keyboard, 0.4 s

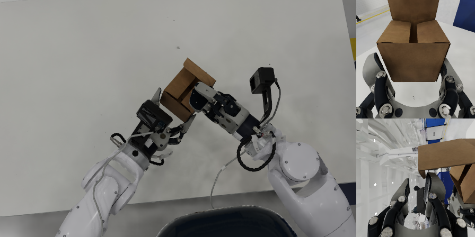R 41 979 291, -78 -9 62, -15 99 -4, 26. L 2 1094 292, 61 14 78, 78 9 -63, 90. Camera 1297, 0 97 23, 100 0 0

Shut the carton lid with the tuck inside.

R> r3 s1 L> r1 x41
